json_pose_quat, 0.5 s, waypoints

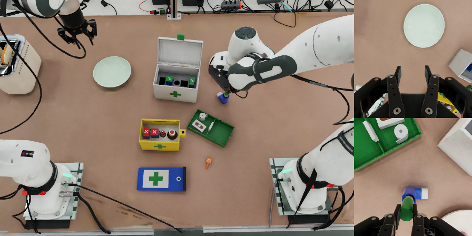R 378 -242 112, 0 -1 -100, 86 52 -1, 23. L 468 356 329, 0 0 -100, 33 -94 0, 49. Camera -231 7 1070, 44 -1 -90, -3 -100 0
{"right": {"position": [0.378, -0.242, 0.112], "rotation": [0.003, 0.492, 0.871, -0.006], "gripper": 0.023}, "left": {"position": [0.468, 0.356, 0.329], "rotation": [0.002, 0.986, 0.168, 0.001], "gripper": 0.049}}

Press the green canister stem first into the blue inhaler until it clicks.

{"right": {"position": [0.379, -0.243, 0.105], "rotation": [-0.003, 0.492, 0.871, -0.004], "gripper": 0.000}, "left": {"rotation": [0.001, 0.986, 0.168, 0.001], "gripper": 0.050}}
